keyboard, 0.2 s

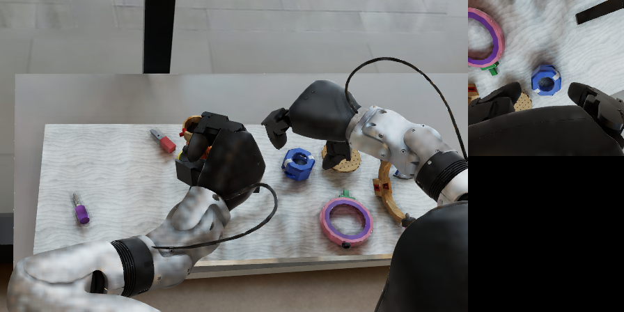R 194 676 554, 1 100 0, -92 1 40, 60, tips -24 63 126, -23 131 118, -53 60 56. L 39 613 503, -50 37 78, 81 -12 58, 23, tips 2 67 127, 2 98 131, 42 40 58. Camera 780, 11 78 62, 99 -14 0

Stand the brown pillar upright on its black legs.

R> z6 L> d5 f1 j2 x23
